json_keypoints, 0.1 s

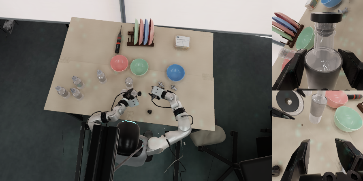R 352 -86 141, 33 75 -57, 94 -28 18, 42. L 326 22 121, 81 -43 -40, -58 -50 -64, 53. Camera -32 -43 1367, 29 4 -96, 15 -99 0
{"right": {"points": [312.4, -175.3, 210.2, 323.2, -76.9, 135.7, 381.4, -94.2, 146.8]}, "left": {"points": [229.3, 74.0, 169.3, 305.2, 3.9, 98.1, 347.6, 40.5, 144.6]}}

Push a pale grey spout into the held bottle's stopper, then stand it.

{"right": {"points": [318.4, -183.7, 195.4, 340.1, -86.5, 121.6, 396.4, -109.6, 133.8]}, "left": {"points": [219.6, 64.5, 159.9, 309.9, 2.8, 101.5, 339.5, 36.6, 144.6]}}
